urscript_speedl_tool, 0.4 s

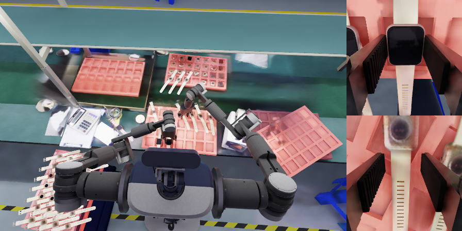R 74 1236 660, -6 99 13, 93 1 36, 39. L -34 1238 469, -1 100 -8, 99 0 -10, 36. Camera 1280, 0 88 48, 100 0 0

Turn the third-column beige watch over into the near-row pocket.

speedl(in_tool([0.000, 0.000, 0.000, 0.00, 0.00, 0.00]), a=5) # right
rq_move(120) # right
speedl(in_tool([0.000, 0.001, 0.004, 0.00, 0.00, 0.00]), a=5) # left
rq_move(152) # left
